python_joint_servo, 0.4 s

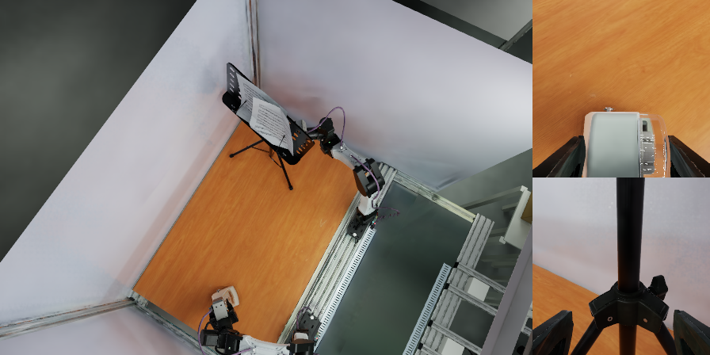R joints -27 108 71 37 -63 0, 501 -395 277, 82 58 -1, 58 -82 -1, 60. L joints 24 91 73 -48 39 53, 373 351 186, 53 -45 -72, -62 -78 3, 50. Camera 284 131 1734, 13 -21 -97, -86 -51 0
right.servo_j([-0.472, 1.888, 1.237, 0.643, -1.094, -0.006])
right.gripper.move(0.060)
left.servo_j([0.414, 1.591, 1.270, -0.833, 0.675, 0.924])
left.gripper.move(0.050)

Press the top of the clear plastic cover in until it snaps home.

right.servo_j([-0.438, 1.964, 1.395, 0.560, -1.125, -0.009])
left.servo_j([0.415, 1.588, 1.266, -0.827, 0.675, 0.919])
left.gripper.move(0.080)
